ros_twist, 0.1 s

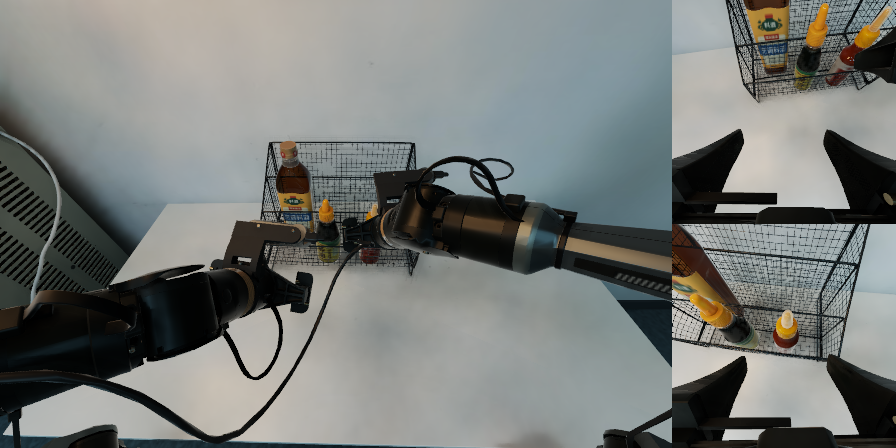R 340 -60 189, 61 6 -79, 11 -99 1, 99. L 240 127 188, 61 -9 -79, -17 -98 -2, 99. Camera 14 14 555, 69 2 -72, 1 -100 -2

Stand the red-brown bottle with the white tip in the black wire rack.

finished: true
